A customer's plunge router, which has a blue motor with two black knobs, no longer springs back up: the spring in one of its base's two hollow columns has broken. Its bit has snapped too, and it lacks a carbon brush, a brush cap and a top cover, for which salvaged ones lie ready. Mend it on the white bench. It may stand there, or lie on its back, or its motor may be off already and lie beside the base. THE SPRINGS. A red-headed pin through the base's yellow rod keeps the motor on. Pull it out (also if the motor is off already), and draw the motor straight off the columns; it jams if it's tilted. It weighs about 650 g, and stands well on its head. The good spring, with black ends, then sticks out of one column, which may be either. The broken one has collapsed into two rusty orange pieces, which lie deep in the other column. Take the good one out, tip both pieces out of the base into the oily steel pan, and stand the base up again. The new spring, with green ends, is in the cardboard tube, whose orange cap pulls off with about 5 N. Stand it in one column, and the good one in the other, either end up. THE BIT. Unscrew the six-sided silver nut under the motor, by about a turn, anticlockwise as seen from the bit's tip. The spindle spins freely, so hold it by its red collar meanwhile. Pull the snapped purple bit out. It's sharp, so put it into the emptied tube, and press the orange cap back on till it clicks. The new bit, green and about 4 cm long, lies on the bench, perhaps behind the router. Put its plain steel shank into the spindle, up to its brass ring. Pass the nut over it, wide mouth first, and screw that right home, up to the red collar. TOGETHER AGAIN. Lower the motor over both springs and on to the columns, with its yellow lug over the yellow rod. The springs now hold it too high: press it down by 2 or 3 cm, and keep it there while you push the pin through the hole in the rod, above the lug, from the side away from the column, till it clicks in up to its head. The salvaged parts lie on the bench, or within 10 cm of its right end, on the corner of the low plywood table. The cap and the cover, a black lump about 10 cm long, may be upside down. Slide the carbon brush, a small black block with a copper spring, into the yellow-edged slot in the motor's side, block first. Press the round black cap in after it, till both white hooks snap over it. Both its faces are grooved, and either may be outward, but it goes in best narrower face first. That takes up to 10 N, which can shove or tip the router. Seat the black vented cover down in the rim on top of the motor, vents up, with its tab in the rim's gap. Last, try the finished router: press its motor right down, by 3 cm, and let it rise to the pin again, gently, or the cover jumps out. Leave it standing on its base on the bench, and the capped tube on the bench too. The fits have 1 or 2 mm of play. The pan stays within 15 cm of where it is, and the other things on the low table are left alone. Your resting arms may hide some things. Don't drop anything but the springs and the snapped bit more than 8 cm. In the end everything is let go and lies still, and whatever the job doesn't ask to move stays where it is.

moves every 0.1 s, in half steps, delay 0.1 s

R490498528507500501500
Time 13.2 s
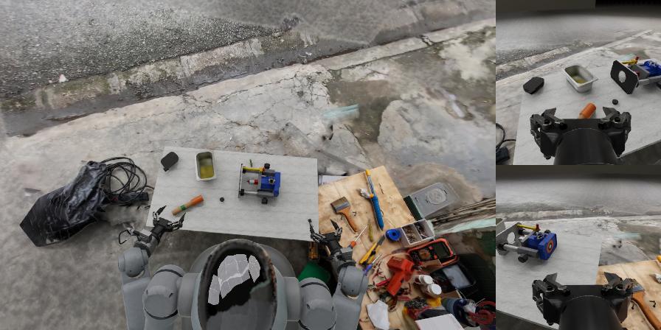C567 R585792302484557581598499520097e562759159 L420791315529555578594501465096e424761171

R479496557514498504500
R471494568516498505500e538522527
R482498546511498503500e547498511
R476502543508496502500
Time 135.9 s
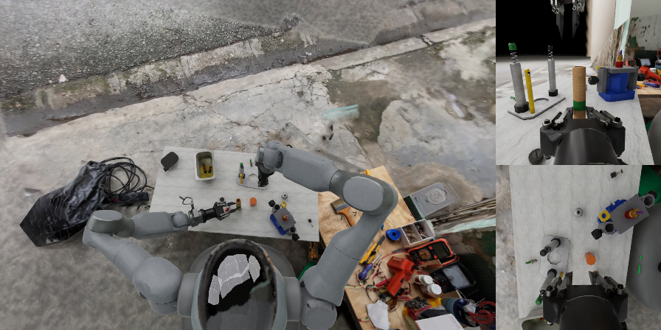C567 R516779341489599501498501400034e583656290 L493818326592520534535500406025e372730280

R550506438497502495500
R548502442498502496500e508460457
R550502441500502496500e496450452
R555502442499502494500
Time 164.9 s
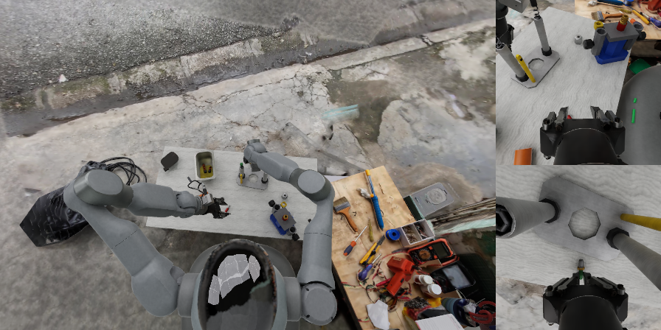C567 R507829392496596529402502481008e564711313 L481808318554583515532496405046e392670297

L572486477507504476500e481552511
L571488475505504477500e483554511
L573486478507504476500
L573486478509504475500
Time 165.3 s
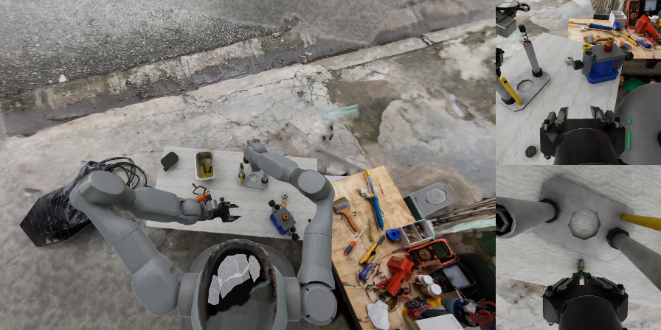C567 R507829392496596529402502481008e564711313 L495806315568571518529496404046e390679300

L569488476507504476500
L569488476505504477500
L572488481508502477500e507568521
L568488483508502477500e507572517
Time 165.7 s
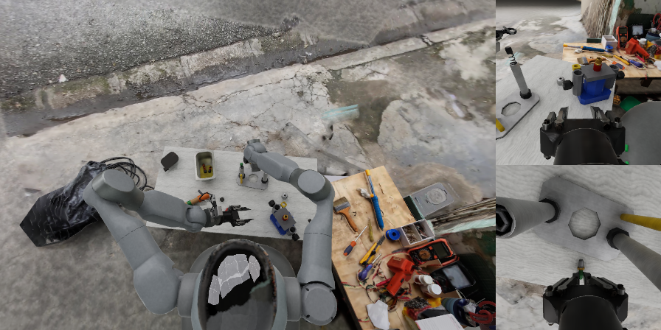C567 R507829392496596529402502481008e564711313 L510803311579557521527497404046e392690305

L567486481507502476500
L569488485509502475500
L564490483508504477500
L540494490505502488500
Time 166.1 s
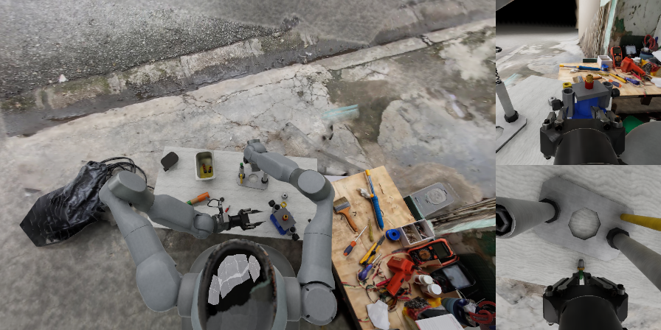C567 R507829392496596529402502481008e564711313 L523800308588541523525499403046e396703308

L533494493504502491500e505538502
L535492490505502488500e504544500
L532494492503500489500
L528494494503502489500
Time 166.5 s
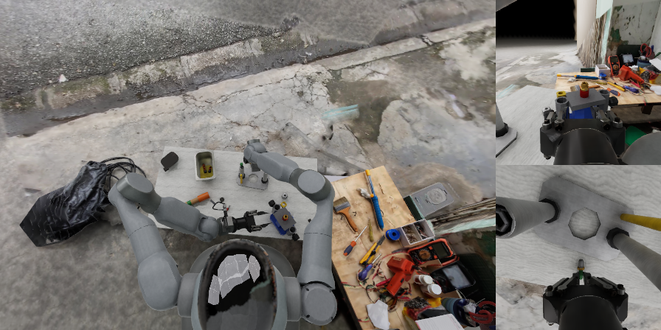C567 R507829392496596529402502481008e564711313 L530800306591534523525500403046e398711310

L524494494502502492500
L516498496502500495500
L518494495502502495500e494526494
L516496496502502495500e492526490
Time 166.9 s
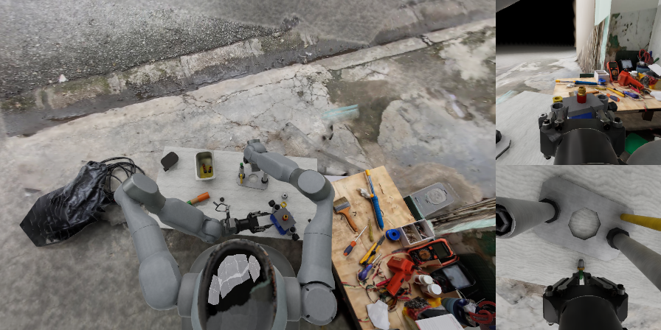C567 R507829392496596529402502481008e564711313 L534799305593529523524500403046e401716311

L512494498
L512494498502500495500
L513494495502502495500
L507498496
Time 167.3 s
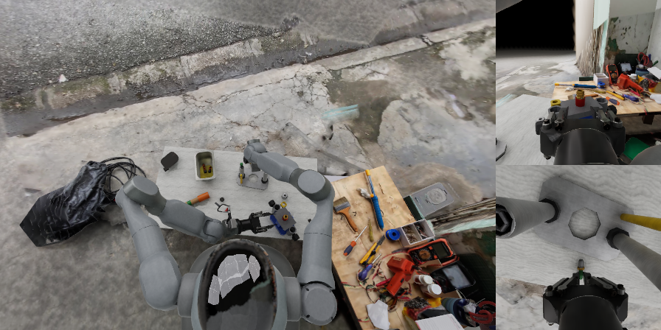C567 R507829392496596529402502481008e564711313 L536798305594526523524500403046e400719310

L505498497e495510496
L505498497e495510496
hold
hold
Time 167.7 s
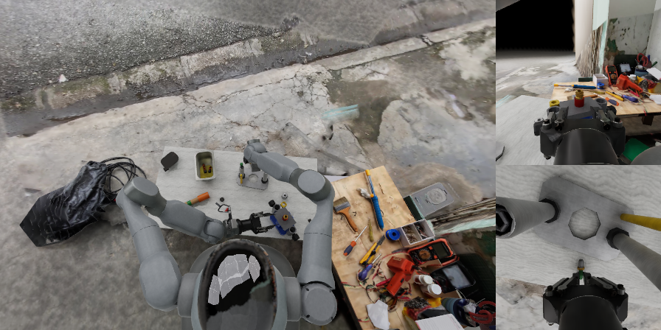C567 R507829392496596529402502481008e564711313 L537798305594525523524500403046e400721310

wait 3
R505470502501498502494 L519502501
R508440502 L535508506
R509442509503500501494 L530506504
R525450512511498503494 L519506506
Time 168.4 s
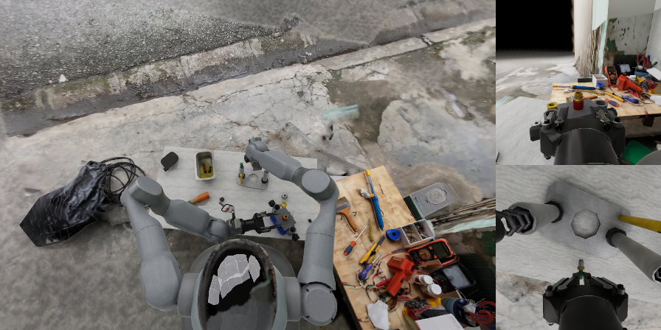C567 R508823392495596529402501480008e568707312 L541799305594525522523500403046e403723311

R542454511515496506494 L519506506e509518500
R559446516515496507494 L523506505e512520500
R540464510510498506494 L516504505
R540466503510496506494 L516504505
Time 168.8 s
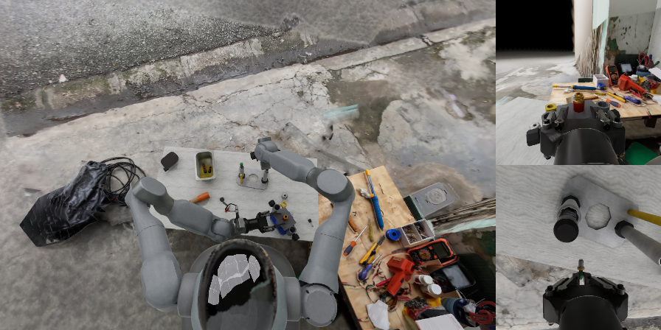C567 R515814395490592538402499478008e579701309 L545800306594525523523501403046e406725311

R545456503514494508494 L518506504
R561444508515496507494 L523506504
R543464504512498505494 L515504503
R537466489513496507494 L505500502
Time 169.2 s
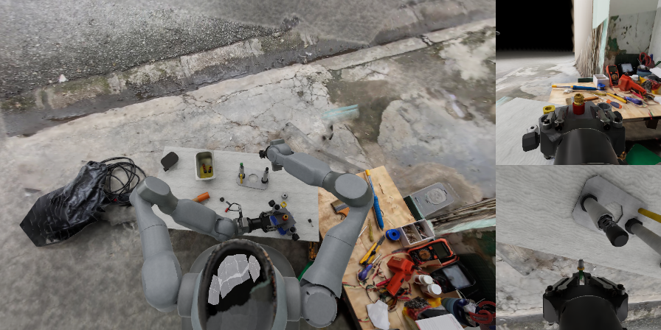C567 R524806396484588546403496474008e591696303 L549801307594525522523500403046e409727312

R540458473518494508494
R556448469521496509494
R537468475513496507494
R529474466510498506494 L500500500501500502460
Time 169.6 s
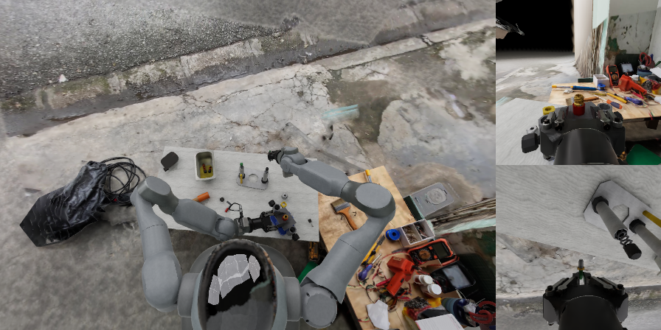C567 R531798392478580555405494470008e605693293 L549801307594525522523501403046e409727312

R527466453517496507494 L500500500501500502460
R536464441521494509494 L502498499500500500466
R526480456511496508494 L502498499500500500475
R525480454510498506494 L501498497500500500475
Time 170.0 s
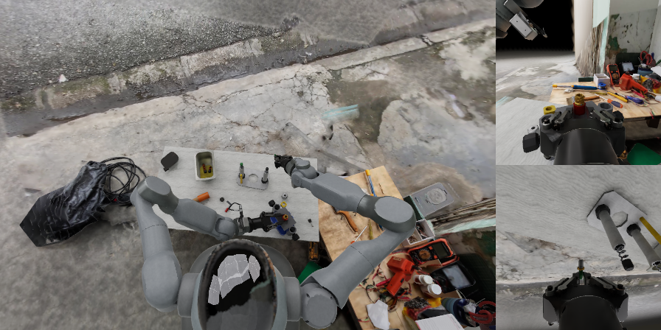C567 R537793383472572563406493466008e616693282 L549801308594525523523501403026e409727313

R523466451517496507494 L501498497499500498475
R531470435518496508494
R523480455511498508494
R522480456511498508494
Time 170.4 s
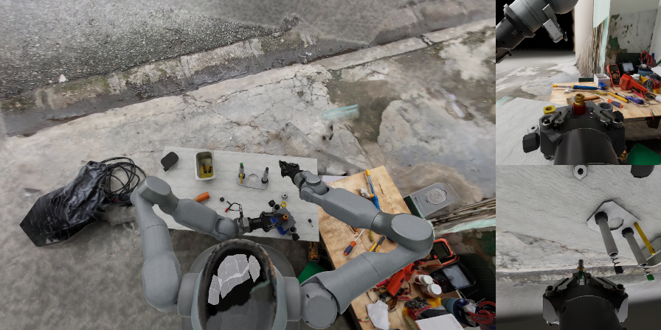C567 R541787374467563570408493463008e626694268 L549801308594525523524501403026e409727313

R526466452517496507494e536506421
R532470437518498508494
R522480456513500507494
R522482456511498508494
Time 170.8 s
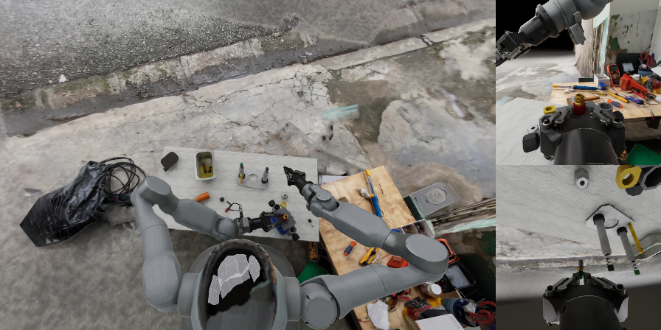C567 R546782364462553576409493459008e633696252 L549801308594525523524501403026e409727313

R525468450517496507494
R535470440518498508494
R523480458511500508494
R522484456512500509494
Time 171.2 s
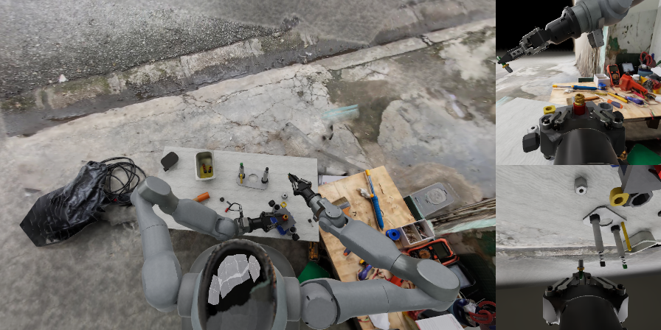C567 R550777354457543580411494456008e636702234 L549801307594525523524501403026e409727313

R515474444521496509494
R524482432519498510494
R516490455511500508494
R510496456513502507494
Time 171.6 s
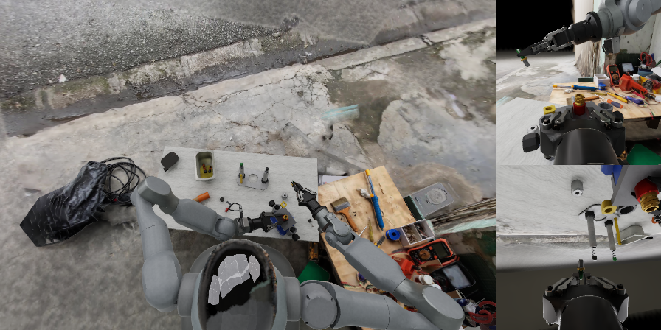C567 R553773343453530583413494452008e636707216 L549801307594525523523501403026e409727313

R497496440521498509494
R497506424520498512494
R502508453510498506494
R496516459509500504494
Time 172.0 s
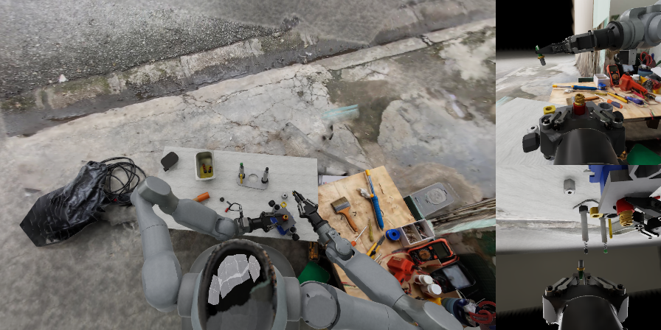C567 R553772331450516585414496450008e635710206 L549801307594525523523501403026e409727313

R485510447519498506494
R477528428518496508494e489542472
R486524453510498506494e480556443
R489524456509502509494
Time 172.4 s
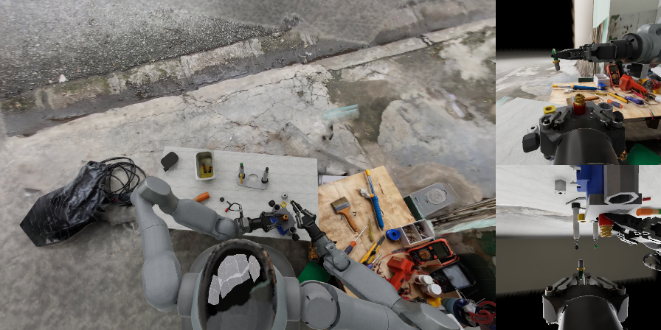C567 R550773320447503585415500447008e633713203 L549801307594525523523501403026e409727313

R486516453513500507494
R491518459511502508494e420594379
R495510471511504508494e414586392
R503506480510506506494
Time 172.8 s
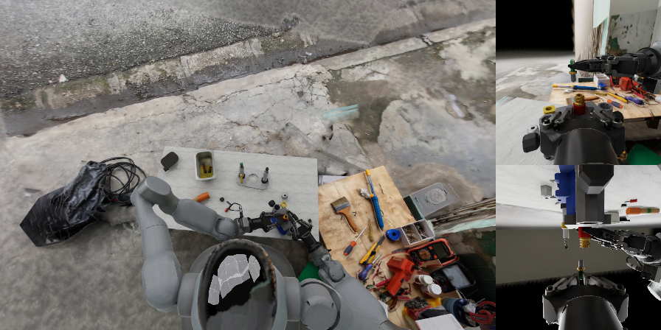C567 R545777311445494583416500445008e623728184 L549801307594525523523501403026e409727313

R502502487509504504494
R502508495e446542459
R506510503e453538469
R508512507
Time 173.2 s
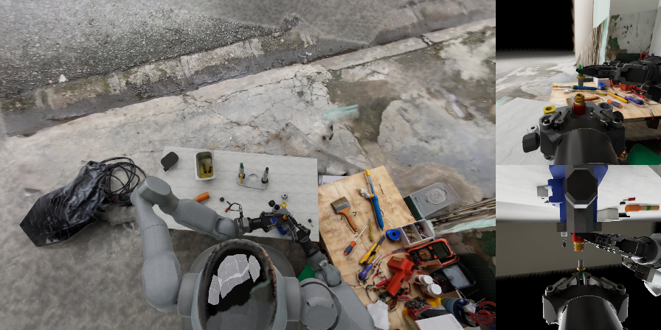C567 R545779307446489584416501446008e611738173 L549801307594525523523501403026e409727313

R506510506
R502510504e456532478
R499510503e443540472
R508506507
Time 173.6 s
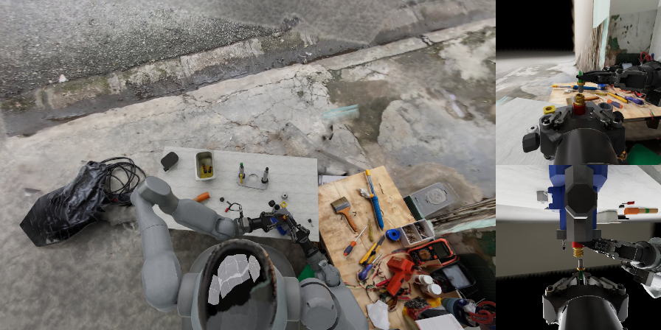C567 R545781307446489583416501446008e605743170 L549801307594525523523501403026e409727313

R506502506
R503500505e484512495
R502498504e485510494
R505498504
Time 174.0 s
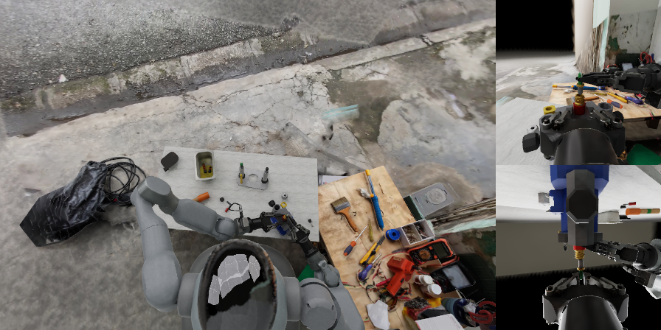C567 R545782307447489584416500446008e600746167 L549801307594525523523501403026e409727313

R502498504
R502498504
R502498504
R502498504
R500498504
R500498504
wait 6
R500508500495500496494
R499516498492500493494
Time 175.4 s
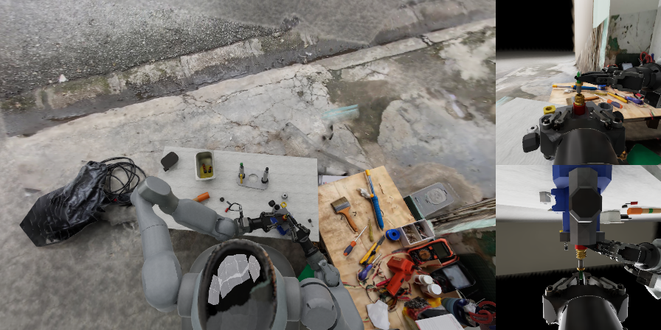C567 R545783308447489584415501447008e599747167 L549801307594525523523501403026e409727313

R499514498494500497494e467512482
R499512498e454526482
R503510501
R503512501
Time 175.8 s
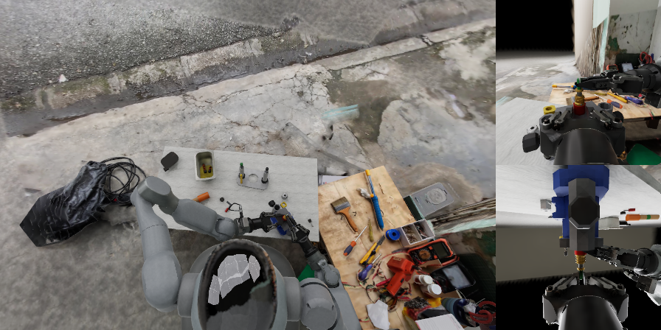C567 R545785308447493584415501447008e594749165 L549801307594525523523501403026e409727313

R500512500e467522493
R500514500e458526491
R503508501
R502504499
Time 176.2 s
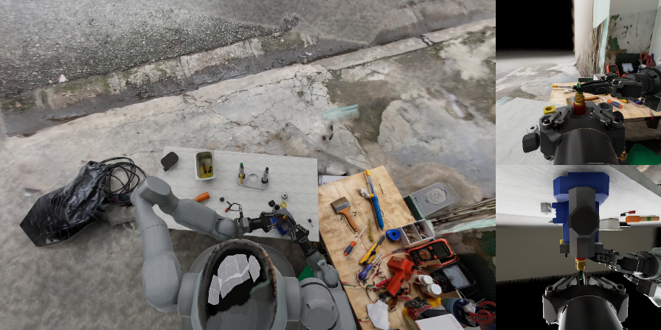C567 R545787308447493584415501447008e589752164 L549801307594525523523501403026e409727313

R502504499e489504497
R502504499499500498518e490504499
R502504499500500500518
R502504499500500500514
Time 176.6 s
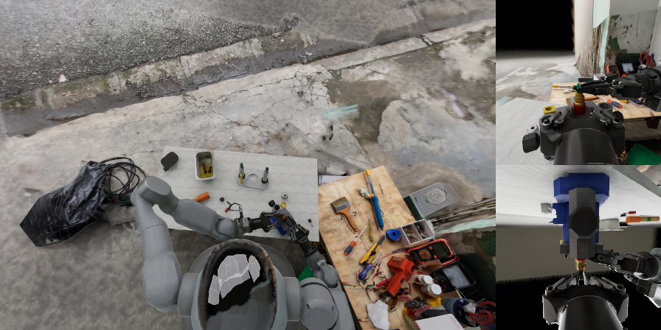C567 R545788308447493584415501447015e587753163 L549801307594525523523501403026e409727313

R500502500500500500505
hold
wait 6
R520490478501500497500
R538482457499500494500
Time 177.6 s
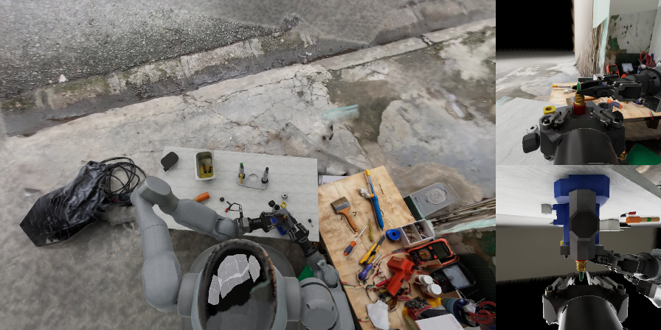C567 R546788307447493584415501447024e587753163 L549801307594525523523501403026e409727313

R529490466e479474470
R537498496498498483500e482496487
R556506515497500470500
R557508521497496461500
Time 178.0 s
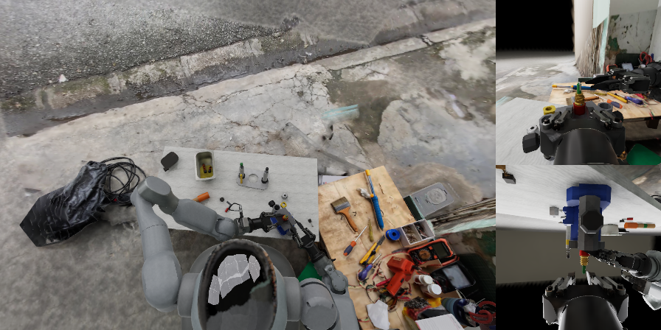C567 R553787303446500584416508446024e586748159 L549801307594525523523501403026e409727313

R546510522495494462500
R535512526496490463505
R524512528496488463505
R517514532496486463505
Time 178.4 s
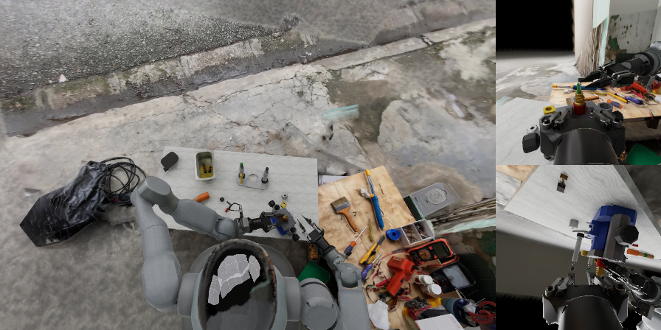C567 R561791308444519581424528441027e594745163 L549801307594525523523501403026e409727313

R512512530496484463500
R509514529495484466500e589456554
R507514530495484466500e601438563
R500522525491480464500
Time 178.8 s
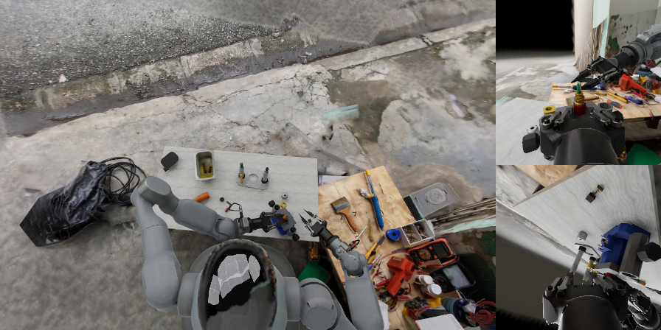C567 R565795314444536575439543434030e608740172 L549801307594525523523501403026e409727313

R497520527492480465500
R496522525494478464505e606382618
R493524524494476464505e586388624
R491522525492476465506
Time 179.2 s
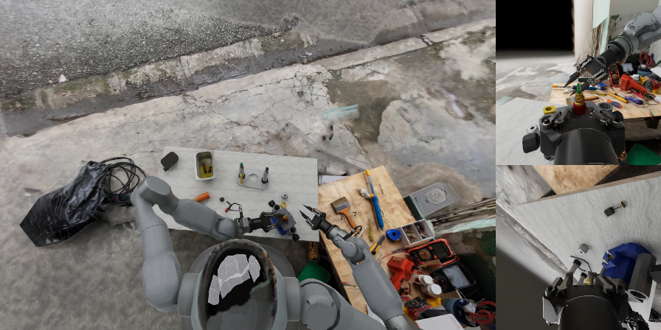C567 R565800320446553566459552425032e627722191 L549801307594525523523501403026e409727313

R495520528492478465500
R494518531492478465500
R491514534493478467500
R489510538489478472500
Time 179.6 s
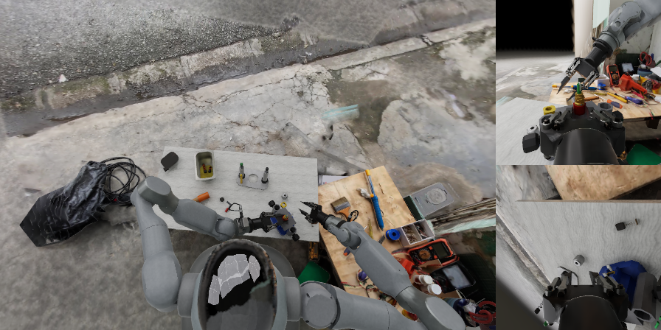C567 R565805324453570554483553417036e636708212 L549801307594525523523501403026e409727313

R491504525496486484500
R494498510505494493500
R498512505502490483500
R494524510496480472505e484382637
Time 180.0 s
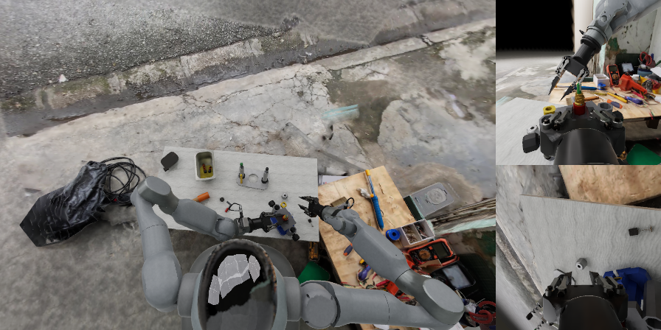C567 R564805330456575549495553415037e636703226 L549801307594525523523501403026e409727313

R497536506489472463505e463356673
R510536506484472459505
R497526515486472467500
R485516522489472472500e424424628
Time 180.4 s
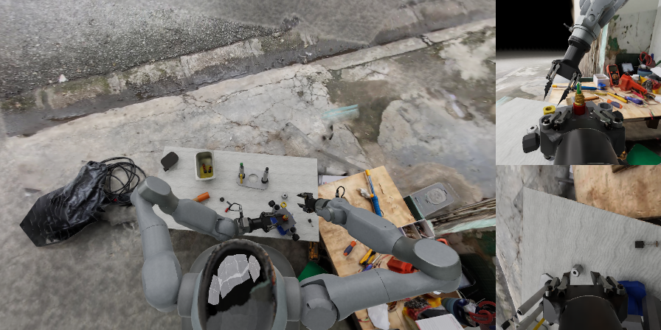C567 R563810332467587538520545413042e630683252 L549801307594525523523501403026e409727313

R482514521490472474500e411426624
R482514517487470473500
R483516514484470475500
R475512516486470478505e400460591
